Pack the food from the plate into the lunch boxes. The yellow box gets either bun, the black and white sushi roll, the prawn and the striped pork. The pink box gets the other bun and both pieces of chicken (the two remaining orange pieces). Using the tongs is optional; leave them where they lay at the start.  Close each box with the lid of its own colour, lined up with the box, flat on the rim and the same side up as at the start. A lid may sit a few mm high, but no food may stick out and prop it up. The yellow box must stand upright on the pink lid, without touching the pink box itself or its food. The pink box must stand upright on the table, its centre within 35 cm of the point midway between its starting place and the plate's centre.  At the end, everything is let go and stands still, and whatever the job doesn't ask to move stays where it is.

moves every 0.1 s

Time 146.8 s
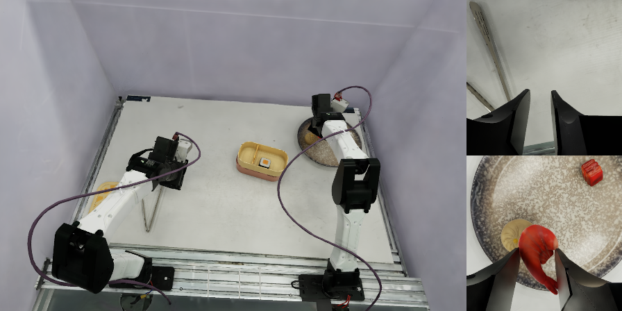C557 R594715422546570554578498437039 L456711359514587548596500472025

R474451472507508500490
R474452472506509500490
R474453472506509500490
R474453472506509499490
R473451473507509499490
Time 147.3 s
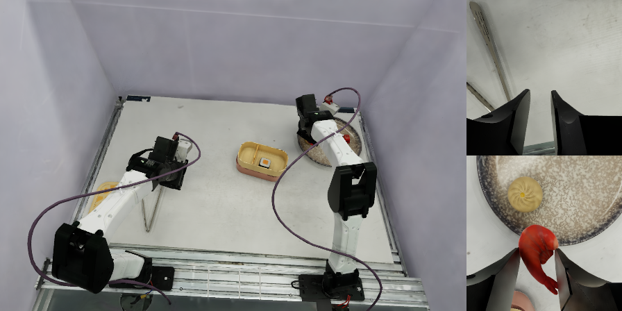C557 R580710411547574548574496433039 L456711359514587548596500472025

R473447474509509499490
R473444476510509499490
R473443475511509499490
R473445475510510499490
R473449474509510499490
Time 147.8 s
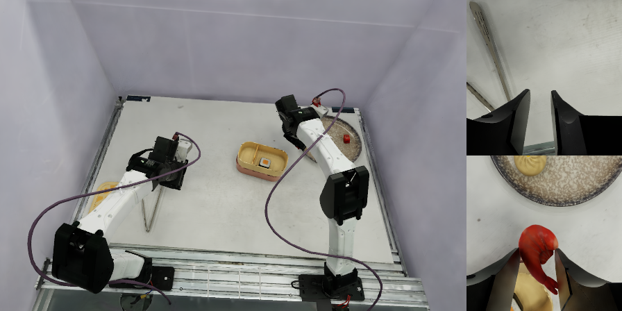C557 R566702401549574546571496430039 L456711359514587548596500472025

R472453474509510499490
R473462474507510499490
R472478476505510498490
R472491479503510497490
R479509487503510496490
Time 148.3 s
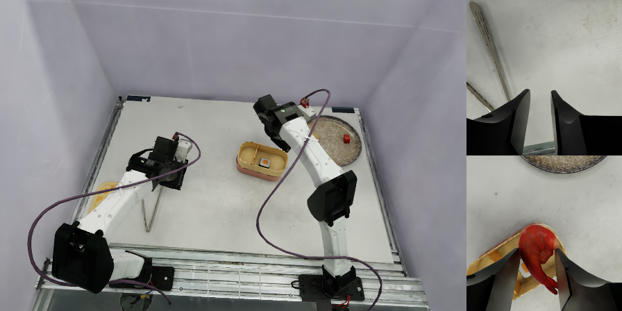C557 R550696393550574544566501425039 L456711359514587548596500472025

R487516494503509496490
R496512500504508496490
R503510504505507496490
R505510505505506496490
R505509505506504496490
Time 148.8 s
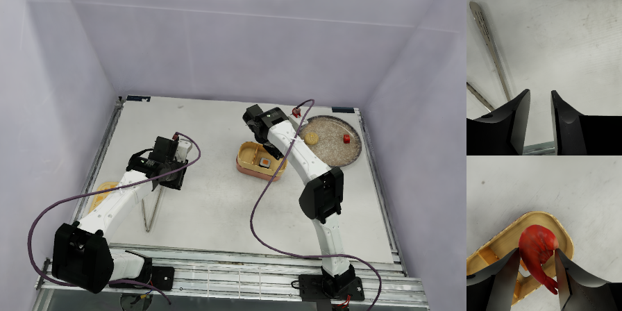C557 R547705390554575538560497420039 L456711359514587548596500472025

R503506508507503497490
R501503510508503498490
R500496511509502498490
R501496511508502498490
R502498509507501497490
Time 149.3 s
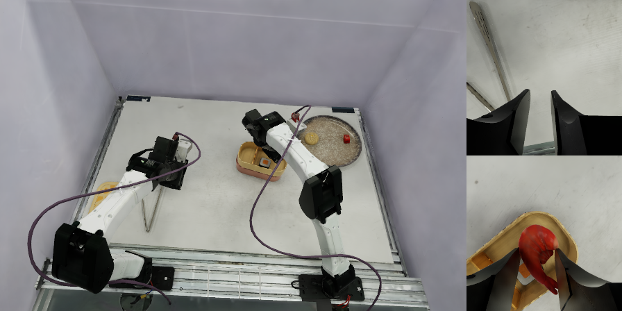C557 R547709390555575537558498418039 L456711359514587548596500472025

R502499509507501497490
R502500508506501497490
R502495509507500497490
R501492509507500497490
R502491508507500497490
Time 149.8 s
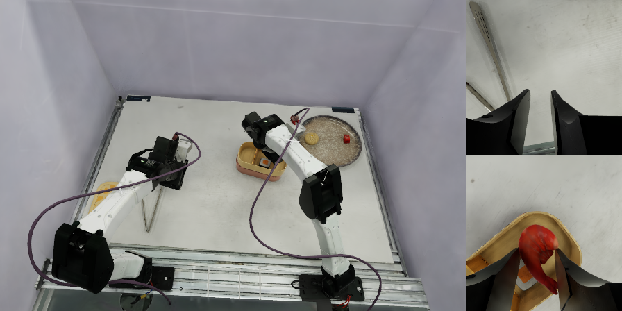C557 R547713390555575536557498418039 L456711359514587548596500472025

R502489508507500497490
R502489508507500497490
R502488508507500497490
R502488507506500497490
R501489505505500498490
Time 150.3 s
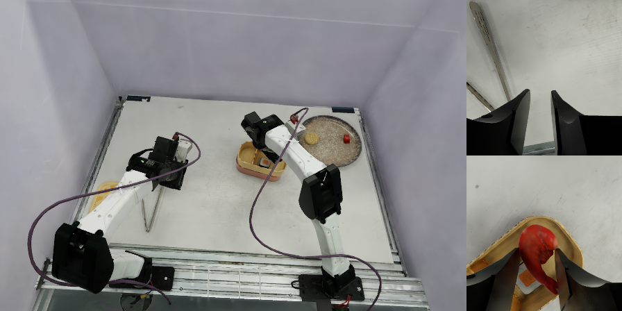C557 R548712392557572539557499418039 L456711359514587548596500472025

R500491503503500499490
R499492502
R499493502
R499494501
R500496500
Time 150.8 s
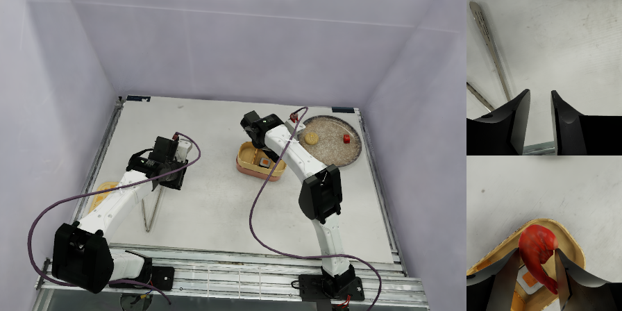C557 R548710393558571541557501418039 L456711359514587548596500472025

R500498499
hold
hold
R501500498
R501500498
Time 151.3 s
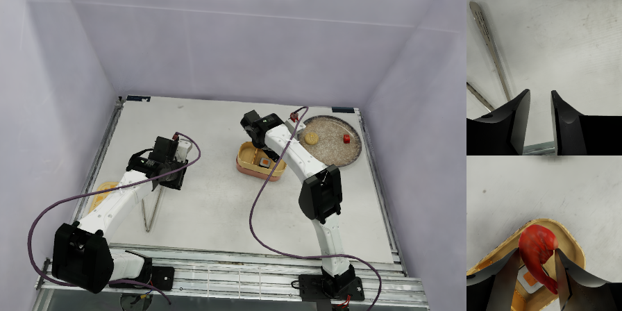C557 R548710393557571541557501418039 L456711359514587548596500472025

hold
hold
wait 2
R502504499499500502490
R505507499
R504515499
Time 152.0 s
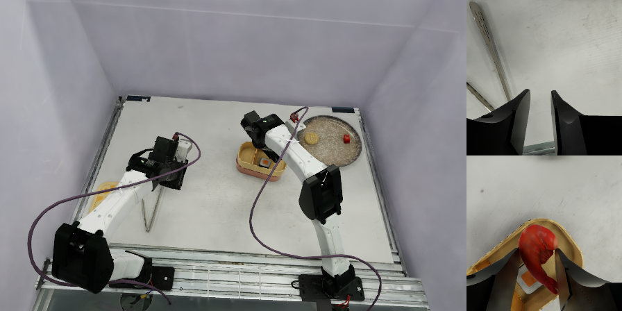C557 R548711392558571540557500418039 L456711359514587548596500472025

R502521499
R500522502500499503490
R500518503500499503490
R499514504501499504490
R499511504501500504490
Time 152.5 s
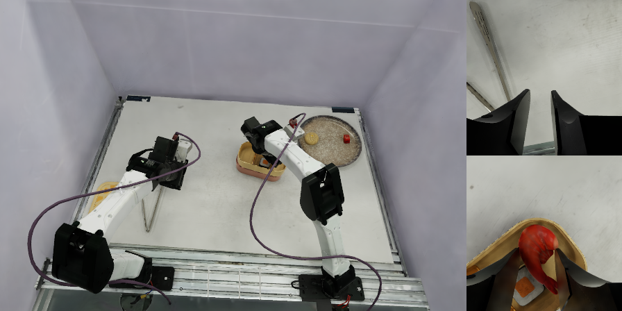C557 R549717391558571540558500418039 L456711359514587548596500472025

R500512502500500503490
R500512502
R501513501
R501513500
R501514500
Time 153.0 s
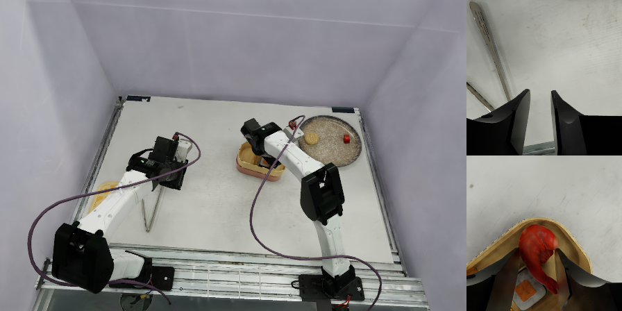C557 R548719392557571541558501418039 L456711359514587548596500472025

R501512500
R501510501
R501509501
R501508500
R501508500
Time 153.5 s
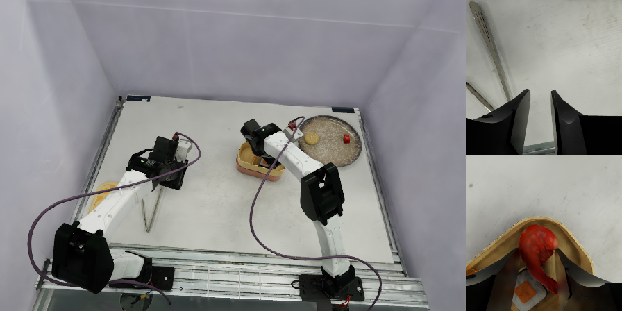C557 R548720392557571541558501418039 L456711359514587548596500472025

R502508500
R502507500
R502505500
R500502500
hold
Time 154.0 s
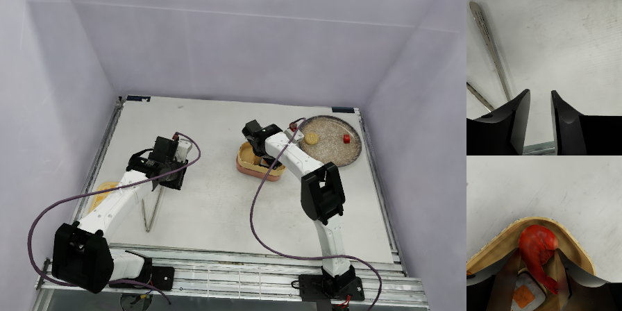C557 R549722392556573540557501418039 L456711359514587548596500472025

hold
hold
R500499499500499500514
R500499499500499500511
R500499500500500500509
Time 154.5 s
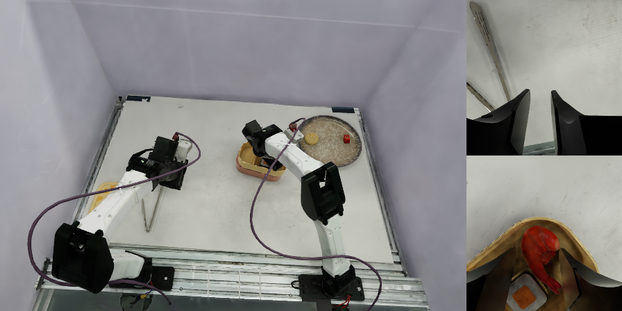C557 R549722392556573540558501418050 L456711359514587548596500472025

R500498500
R500498500
R500498500
R500489500
R500479499
R500465500
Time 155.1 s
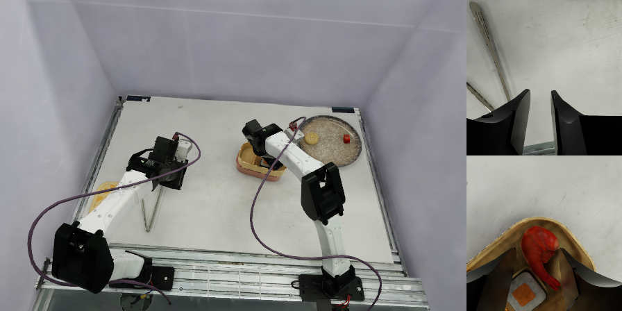C557 R549720392556573540558500418049 L456711359514587548596500472025

R500455500
R504451500500498500500
R510453499498496498500
R524465502496492496495
R535474508495490496495
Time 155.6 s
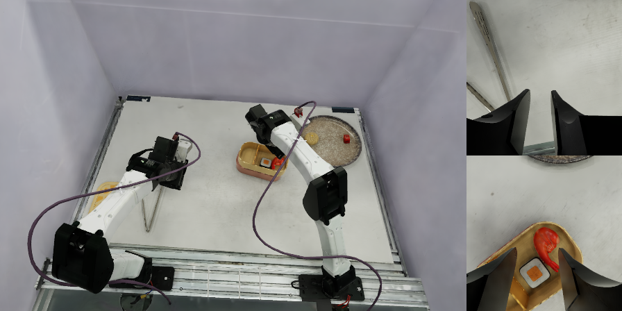C557 R551704394554572543561502421046 L456711359514587548596500472025

R542485513495488496500
R543494519496486496500
R539504523498484497500
R534509527499483497500
R532510530500483498500
